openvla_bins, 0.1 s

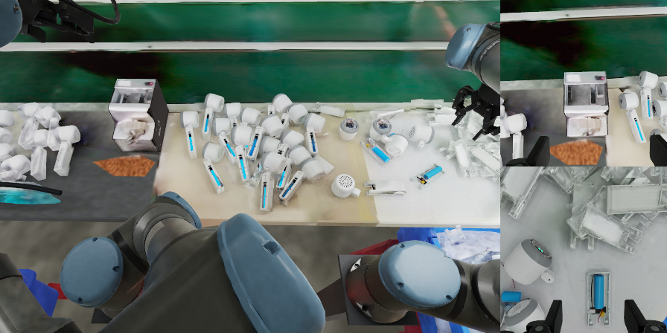R 576 -99 757, 5 57 82, 50 70 -52, 58. L -339 -240 532, 2 2 100, 100 2 -2, 88. Camera 764, 0 -51 -86

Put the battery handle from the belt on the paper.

done
